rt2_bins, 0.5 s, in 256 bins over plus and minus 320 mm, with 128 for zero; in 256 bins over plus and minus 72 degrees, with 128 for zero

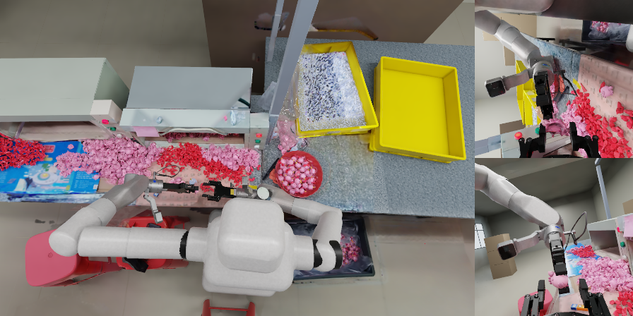R 225 185 196, 0 95 30, 98 7 -20, 46. L 223 239 198, 5 -93 -37, -10 36 -93, 32. Camera 21 40 1277, 32 2 -95, 6 -100 1

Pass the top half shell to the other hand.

0 128 128 128 128 128 128 83 130 127 132 123 130 131 189
